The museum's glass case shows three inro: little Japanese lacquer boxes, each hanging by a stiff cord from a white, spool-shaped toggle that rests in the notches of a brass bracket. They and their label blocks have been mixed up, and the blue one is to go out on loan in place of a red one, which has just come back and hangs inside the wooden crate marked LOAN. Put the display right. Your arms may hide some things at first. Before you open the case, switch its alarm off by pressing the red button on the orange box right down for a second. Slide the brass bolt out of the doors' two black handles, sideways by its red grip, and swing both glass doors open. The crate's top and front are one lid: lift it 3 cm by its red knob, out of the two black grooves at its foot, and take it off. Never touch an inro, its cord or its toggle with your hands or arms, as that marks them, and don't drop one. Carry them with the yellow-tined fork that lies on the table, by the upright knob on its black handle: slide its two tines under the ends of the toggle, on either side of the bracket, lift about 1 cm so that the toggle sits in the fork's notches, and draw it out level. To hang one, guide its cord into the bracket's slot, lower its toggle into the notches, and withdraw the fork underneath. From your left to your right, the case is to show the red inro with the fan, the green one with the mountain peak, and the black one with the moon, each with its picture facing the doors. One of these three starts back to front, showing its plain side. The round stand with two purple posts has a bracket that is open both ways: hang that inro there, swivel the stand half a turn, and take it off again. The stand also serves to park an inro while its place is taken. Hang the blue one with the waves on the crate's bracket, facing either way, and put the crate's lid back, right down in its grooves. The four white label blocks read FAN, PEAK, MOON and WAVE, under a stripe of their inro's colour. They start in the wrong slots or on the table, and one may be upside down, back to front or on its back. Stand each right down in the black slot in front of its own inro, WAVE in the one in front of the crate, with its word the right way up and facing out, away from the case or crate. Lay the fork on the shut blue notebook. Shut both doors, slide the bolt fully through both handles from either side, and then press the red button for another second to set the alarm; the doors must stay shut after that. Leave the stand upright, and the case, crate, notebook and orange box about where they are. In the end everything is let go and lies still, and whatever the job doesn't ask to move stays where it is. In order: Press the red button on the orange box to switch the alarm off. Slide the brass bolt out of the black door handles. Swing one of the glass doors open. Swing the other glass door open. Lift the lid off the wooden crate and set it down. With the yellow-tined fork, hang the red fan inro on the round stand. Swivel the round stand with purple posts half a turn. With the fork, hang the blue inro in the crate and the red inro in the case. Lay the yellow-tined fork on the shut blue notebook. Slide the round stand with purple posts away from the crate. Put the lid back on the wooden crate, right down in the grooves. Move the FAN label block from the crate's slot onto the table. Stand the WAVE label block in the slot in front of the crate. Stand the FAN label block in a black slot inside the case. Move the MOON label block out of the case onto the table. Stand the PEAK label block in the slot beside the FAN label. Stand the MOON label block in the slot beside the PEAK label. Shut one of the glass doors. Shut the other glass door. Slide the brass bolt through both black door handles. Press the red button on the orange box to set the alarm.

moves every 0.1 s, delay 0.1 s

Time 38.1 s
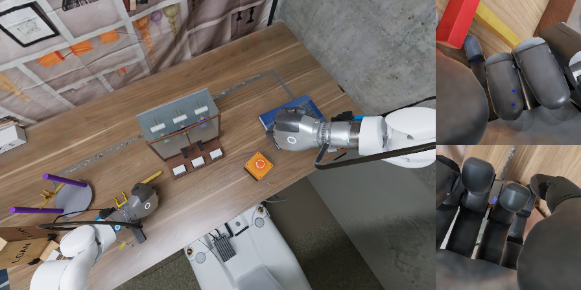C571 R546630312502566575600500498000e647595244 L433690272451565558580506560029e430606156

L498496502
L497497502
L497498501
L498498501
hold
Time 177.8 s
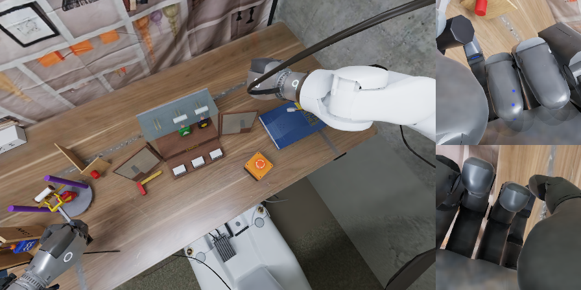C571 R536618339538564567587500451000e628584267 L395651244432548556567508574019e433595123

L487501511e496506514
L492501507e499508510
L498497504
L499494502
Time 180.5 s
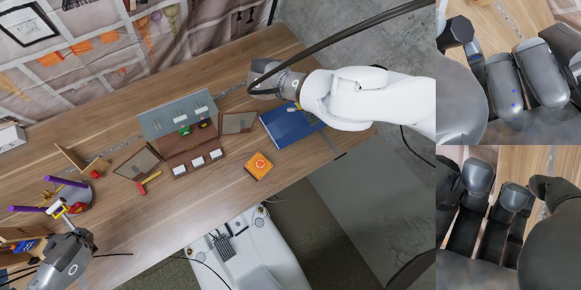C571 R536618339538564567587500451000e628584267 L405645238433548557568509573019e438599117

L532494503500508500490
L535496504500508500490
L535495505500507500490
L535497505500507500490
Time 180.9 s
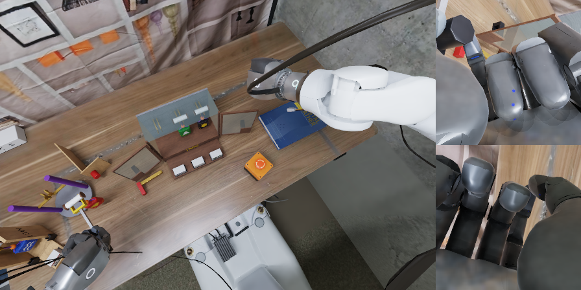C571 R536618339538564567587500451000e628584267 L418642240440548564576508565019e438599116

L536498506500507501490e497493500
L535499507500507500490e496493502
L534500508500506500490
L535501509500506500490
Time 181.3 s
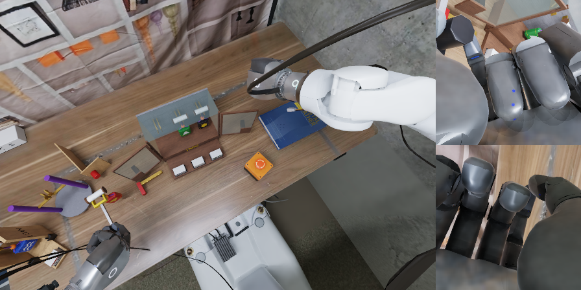C571 R536618339538564567587500451000e628584267 L431641242446548569581508558019e437597117

L535499509500506501490
L534500511499506500490
L535500513499506500490
L532501513500505501490
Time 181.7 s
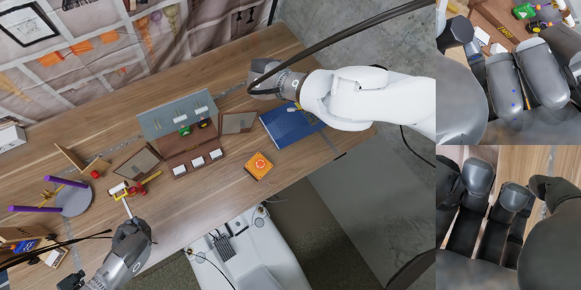C571 R536618339538564567587500451000e628584267 L445641246451548573585508552019e435597121

L532501516500504500490
L533501519500504500490
L529500519500504500490
L528500521500504500490
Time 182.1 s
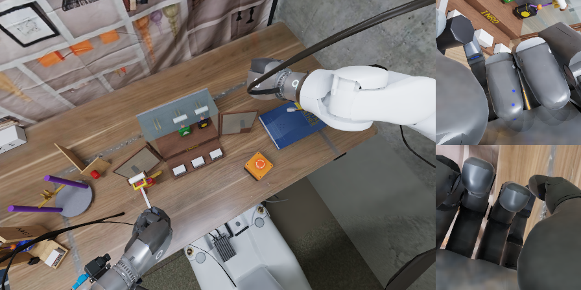C571 R536618339538564567587500451000e628584267 L457640253454547575587508548019e431598129

L528500525500503500490
L527499525500503500490
L525498527499503500490
L521497530
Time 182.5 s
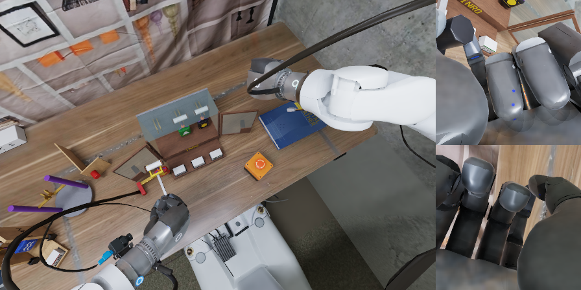C571 R536618339538564567587500451000e628584267 L467640262457547577589509544019e430603143

L519496530e497500539
L510498528500501499490e495491530
L501500526
L497501522
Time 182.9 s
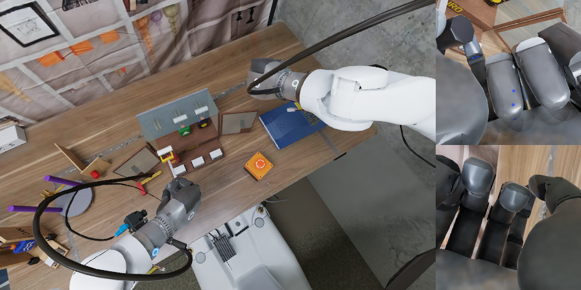C571 R536618339538564567587500451000e628584267 L472639273458547578590508543019e430604157

L500501513
L497501510e495490507
L495501510e494488506
L494501510
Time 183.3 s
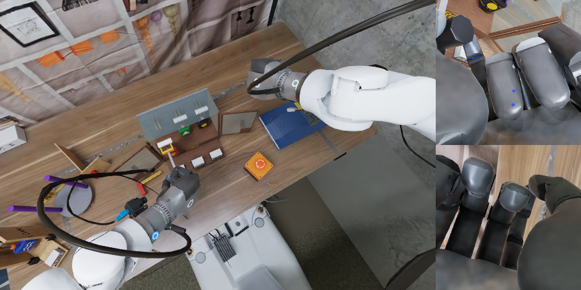C571 R536618339538564567587500451000e628584267 L472638279459548578590508543019e429603162

L495502508
L496501507
L497500508
L496500508
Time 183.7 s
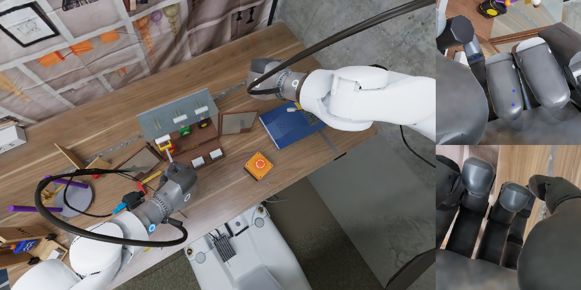C571 R536618339538564567587500451000e628584267 L470639282459548577590508543019e429601164

L497501506e496492503
L498501503e496492501
L498501501
L498501500
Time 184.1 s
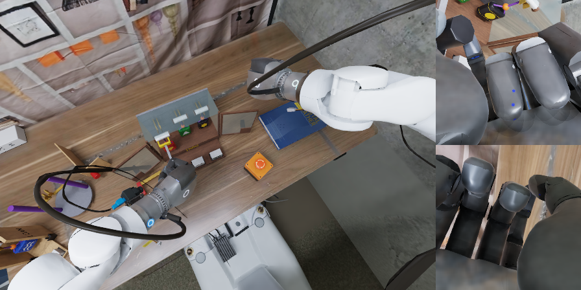C571 R536618339538564567587500451000e628584267 L469638284459548578590508543019e428599165

hold
hold
hold
hold
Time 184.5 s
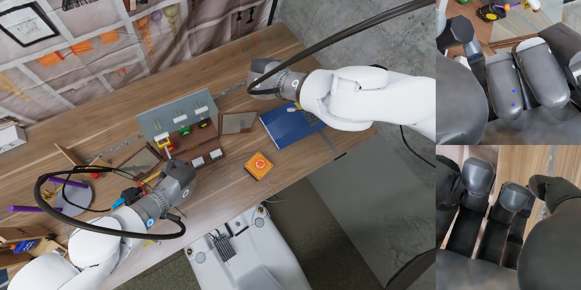C571 R536618339538564567587500451000e628584267 L469639284458548577590509543019e428599166

hold
L497500505
L494499510500501500490
L492499514
L493499514
L494500514
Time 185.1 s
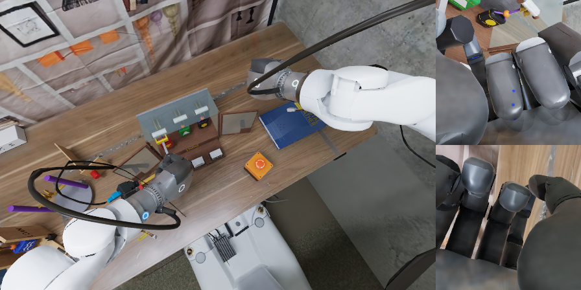C571 R536618339538564567587500451000e628584267 L467639288459548578590509542019e428598168

L495500514
L496503511
L497506507
L499509503
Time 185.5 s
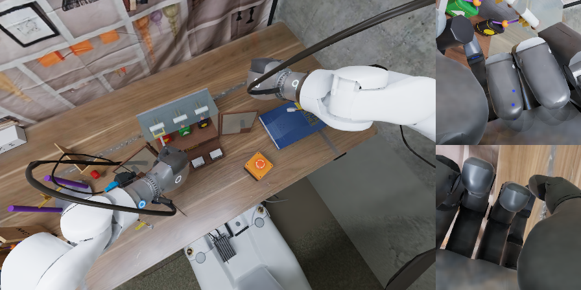C571 R536618339538564567587500451000e628584267 L464639292459548578590508542019e428598171

L501509501
L502508500
L502509499
L501509499
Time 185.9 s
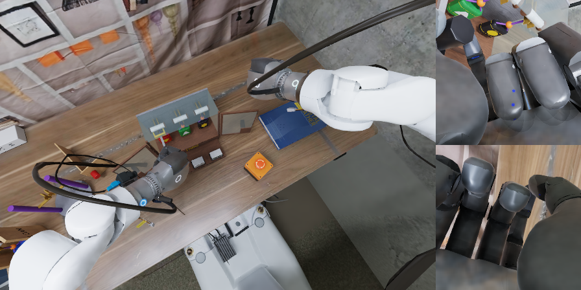C571 R536618339538564567587500451000e628584267 L464642293459547578590508543019e429599171

L501509499
L501507499
L501504499
L501502499
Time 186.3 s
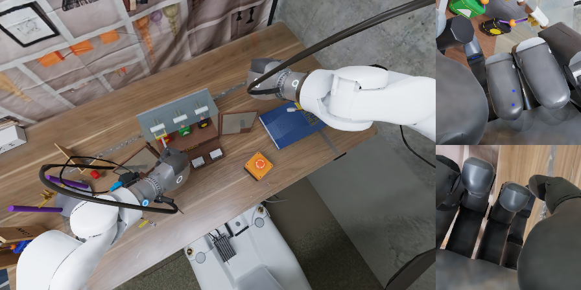C571 R536618339538564567587500451000e628584267 L464644293459548578590508542019e429600171

hold
hold
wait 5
L503500494
L506500487
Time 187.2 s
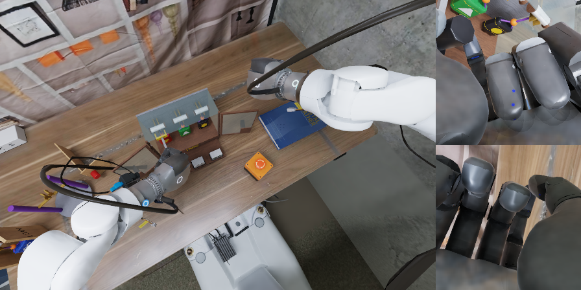C571 R536618339538564567587500451000e628584267 L465644292459548578590508542019e429600170

L510500480
L511500477
L514500472
L517499468
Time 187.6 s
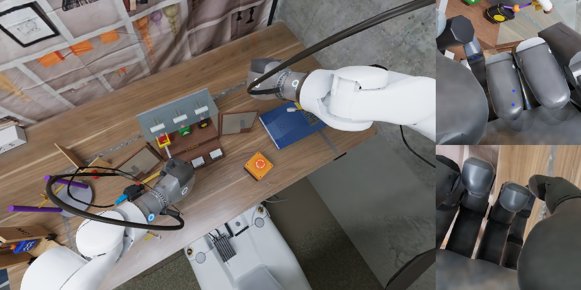C571 R536618339538564567587500451000e628584267 L468645285459548577590509543019e428601164

L513498476
L508509480501496500490
L504520479501491500490
L507525476499491500490
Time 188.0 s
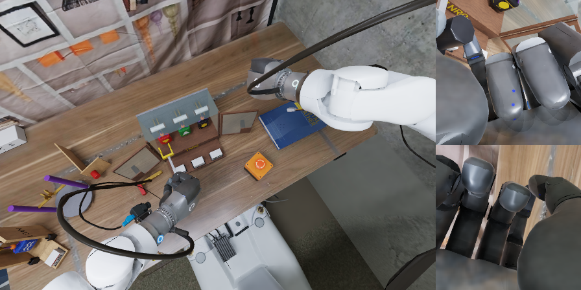C571 R536618339538564567587500451000e628584267 L472647276455547576588509547019e428602156

L505528479499489499490
L500529483501485500490
L500525486500489500490
L502525486499488499490
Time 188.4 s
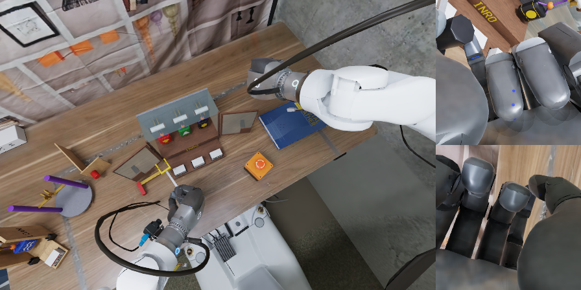C571 R536618339538564567587500451000e628584267 L472658268442547567579509561019e432608148

L498525488500484499490
L500529482499482499490
L504529478499482499490
L507525479500484499490
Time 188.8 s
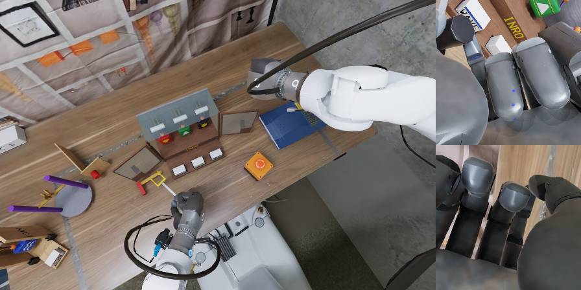C571 R536618339538564567587500451000e628584267 L470667263428546552562509578019e438615143

L510523480499487498490
L509518484499491498490
L506515492500496499490
L503514497
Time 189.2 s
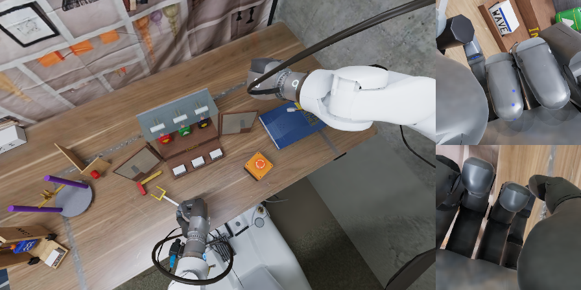C571 R536618339538564567587500451000e628584267 L472675257421547540549509587019e445622139

L501513498
L501511499
L500509500
L501507500
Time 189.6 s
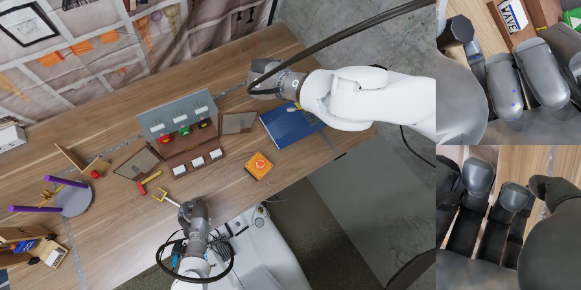C571 R536618339538564567587500451000e628584267 L472679256421547539548508587019e446623138

L501507499
L501508500
L500508499
L501505499
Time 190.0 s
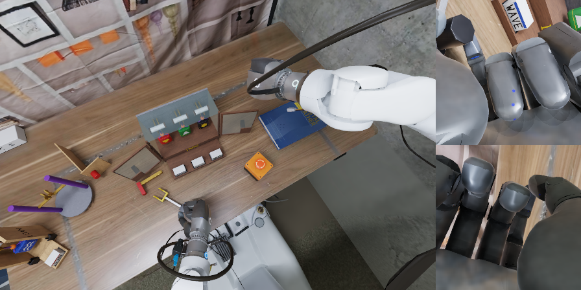C571 R536618339538564567587500451000e628584267 L472681256421547539548508587019e447624138

L501502500
hold
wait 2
L499498500500500500528
L498495500500500500528
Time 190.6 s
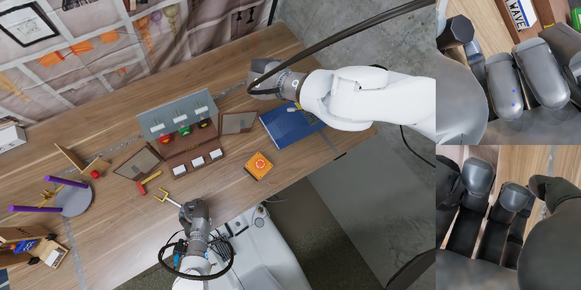C571 R536618339538564567587500451000e628584267 L472682256421547539548509587020e447624138

L498496500500500500520
L498497500
hold
hold
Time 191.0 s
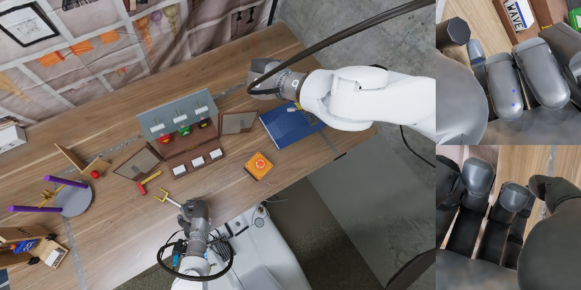C571 R536618339538564567587500451000e628584267 L472681256421547539548508587041e447624138

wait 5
R493507488501494500500 L506494497
R487514477502488500500 L513487494
R485519472502486500500 L517484493
R487520472502487500525 L509483495500499498500
R486520471502486500525 L499482497500497497500
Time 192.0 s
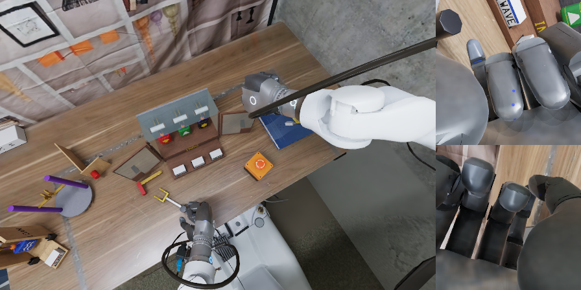C571 R530622331527562574594502465003e632584264 L476677254421547539548509587041e446624138

R486519472501487499517 L491481500501496497500
R487518472501487499524e506510492 L481480502500495496500
R485518472502486500522e506512491 L472479503500494495500
R485520471501486500512 L464476507501493496500
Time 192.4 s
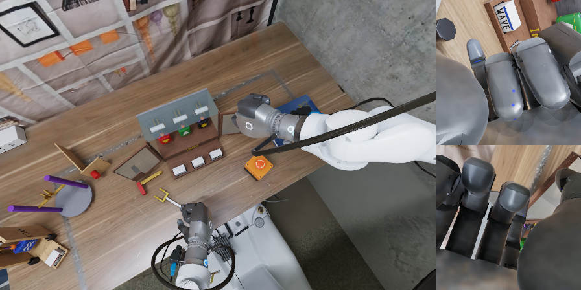C571 R524628320512560579598503483037e635586261 L472670253422553534544507590041e444621137

R485520470501487500500 L463476508501492496500
R486519471502487500500 L463477508501492495500
R485520470501486500500 L462477507501492495500
R486521471501486499500e501514494 L462477507501492495500
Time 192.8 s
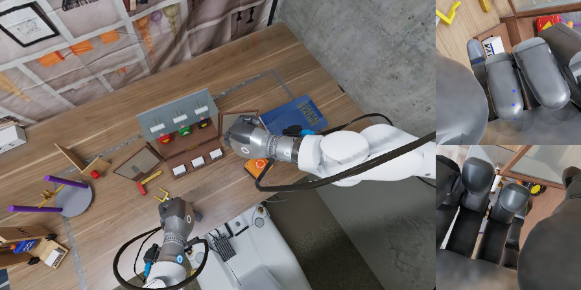C571 R518635310496557582600504502043e637588258 L460662254424560526536504593041e439615137

R486520471501487499500e499517494 L463477507501492495500
R484519470501487500500 L462477507501492495500
R484518470501486500500 L463477506500492495500
R484520470501486500500 L462477506500492495500
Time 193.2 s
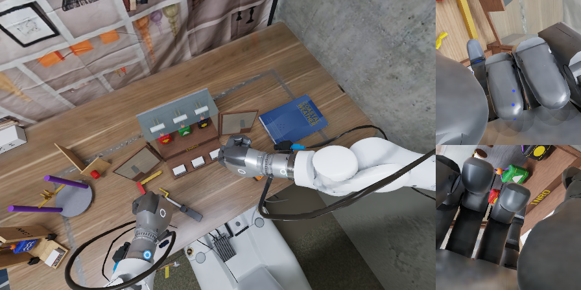C571 R512641299481555582598503521043e638593256 L447654256427566519527502596041e434608137

R485521469501487500500 L462477507501492496500
R485521469501487500500 L462478506500492496500
R484520468501486500500e494517496 L464479505500493495500
R484519469501486500500e493518496 L463478505500493495500
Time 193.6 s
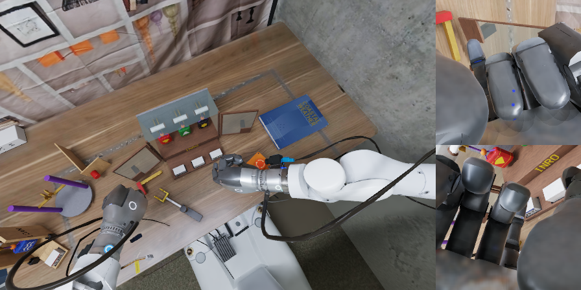C571 R506648289466552578592502539043e637597255 L435646258431572511517501598041e431603139

R484520470500486499500 L463478505500492495500
R485520472501487499500 L463478506500492495500
R485520472501487500500 L463479505500492495500
R484519471501487500500 L464479505500492494500
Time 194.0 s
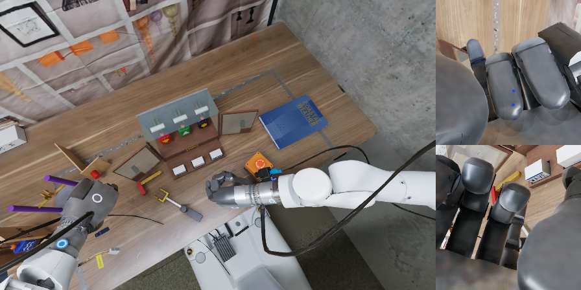C571 R499655277451550572583501556043e633603254 L422638260437577505508500600041e428598142

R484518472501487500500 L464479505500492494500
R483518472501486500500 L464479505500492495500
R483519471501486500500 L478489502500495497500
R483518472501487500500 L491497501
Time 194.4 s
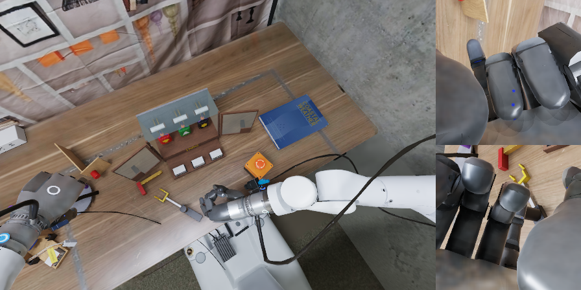C571 R493662266438548562571499571043e629607255 L409629261442582499498500600041e426595146

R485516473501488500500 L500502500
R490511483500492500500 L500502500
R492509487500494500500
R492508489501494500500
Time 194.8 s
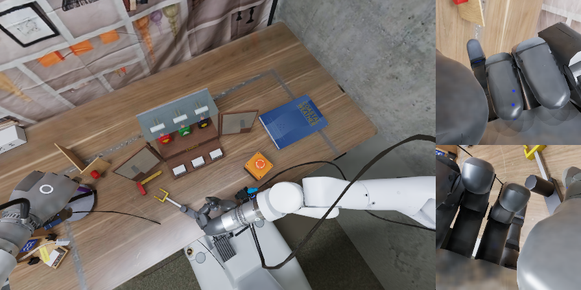C571 R488668257430548553560498580043e625611255 L408629261443582498497500600041e426594146

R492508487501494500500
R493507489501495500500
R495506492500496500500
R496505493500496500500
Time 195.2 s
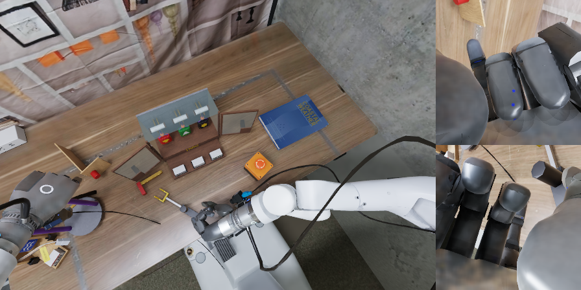C571 R486670253426547549554497584043e622613256 L408629261443582498497500600041e426594146

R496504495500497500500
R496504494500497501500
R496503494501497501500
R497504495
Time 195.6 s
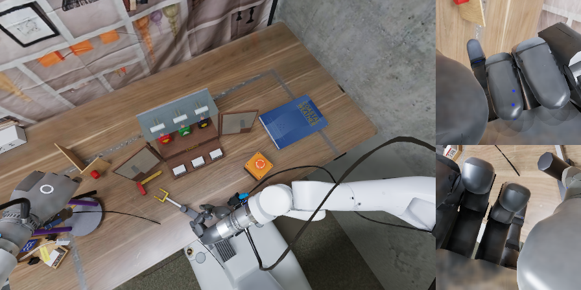C571 R484672251424546545550497587044e620614256 L408629261443582498497500600041e426594146

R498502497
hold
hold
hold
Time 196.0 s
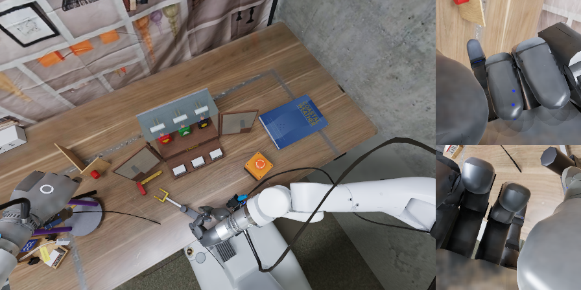C571 R484672250423546545549497587044e619614256 L408629261443582498497500600041e426594146

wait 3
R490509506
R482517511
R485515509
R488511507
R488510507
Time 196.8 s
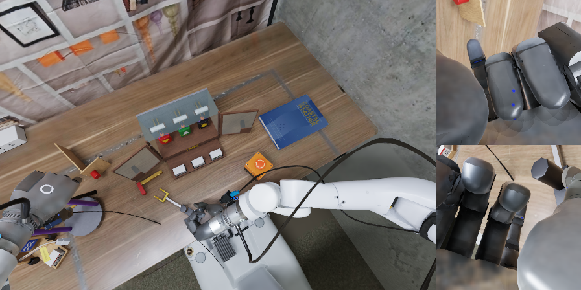C571 R478677253423546545549497587044e614617256 L408629261443582498497500600041e426594146

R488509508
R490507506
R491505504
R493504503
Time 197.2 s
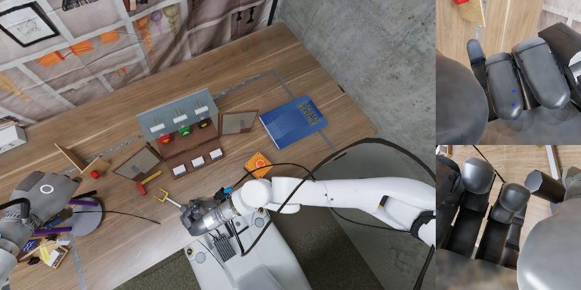C571 R474681256423546545549497587044e610618256 L408629261443582498497500600041e426594146

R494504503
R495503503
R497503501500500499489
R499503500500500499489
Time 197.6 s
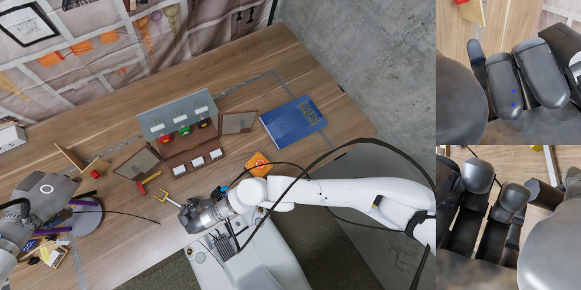C571 R472682257424546545549497587042e607619256 L408629261443582498497500600041e426594146

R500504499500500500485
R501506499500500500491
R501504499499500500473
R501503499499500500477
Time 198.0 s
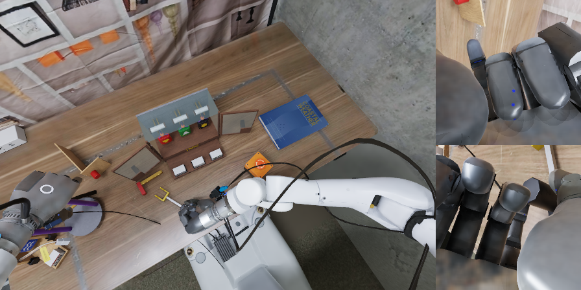C571 R472683257424546545549496587022e607619256 L408629261443582498497500600041e426594146

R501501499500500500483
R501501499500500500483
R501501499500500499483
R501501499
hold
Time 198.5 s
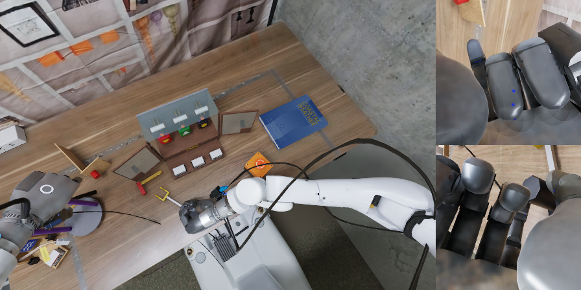C571 R472683257423546545549496587020e607619256 L408629261443582498497500600041e426594146

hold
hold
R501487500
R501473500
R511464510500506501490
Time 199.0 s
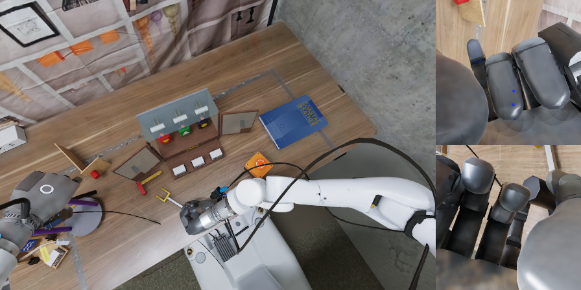C571 R473682256424548544549496587020e608619257 L408629261443582498497500600041e426594146

R521462521501512503490
R529473524501515502490
R531480519501514501490
R528482516500513500490
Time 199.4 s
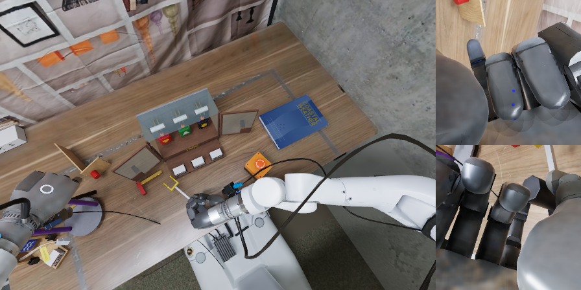C571 R481671263432547556562497578020e617615256 L408629261443582498497500600041e426594146

R529483516500513500490
R529483517501514501490
R528485515501513501490
R529486513501512501490
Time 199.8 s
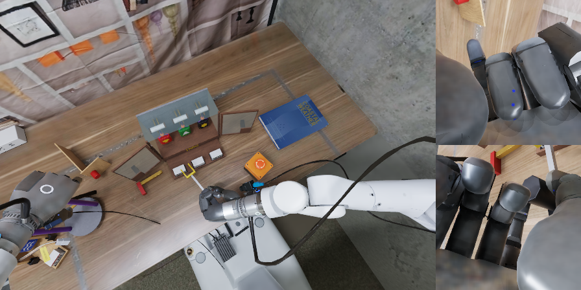C571 R493666269444548568576496565020e628611253 L408629261443582498497500600041e426594146

R531485514501513501490
R529486513501513501490
R529488513501513501490
R530488513500514501490
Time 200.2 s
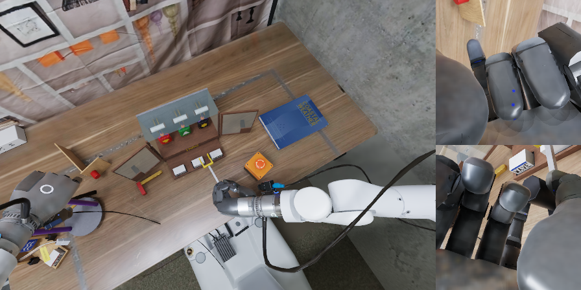C571 R505662275458547577587496550020e638604249 L408629261443582498497500600041e426594146

R528490512500512500490
R528490512501512500490
R531491514501514501490
R528492512501513501490
